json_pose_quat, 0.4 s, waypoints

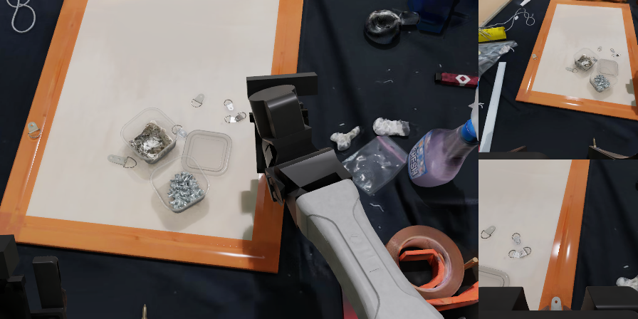R 592 -61 41, 69 1 -72, 3 -100 2, 16. L 339 236 227, 75 1 -66, 1 -100 -1, 74. Camera 217 13 836, 42 -2 -91, -4 -100 0
{"right": {"position": [0.592, -0.061, 0.041], "rotation": [0.002, 0.927, 0.018, 0.374], "gripper": 0.016}, "left": {"position": [0.339, 0.236, 0.227], "rotation": [0.005, -0.910, -0.003, -0.414], "gripper": 0.074}}

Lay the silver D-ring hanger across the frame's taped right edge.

{"right": {"position": [0.595, -0.065, 0.033], "rotation": [0.001, 0.926, 0.020, 0.377], "gripper": 0.013}, "left": {"position": [0.339, 0.236, 0.226]}}
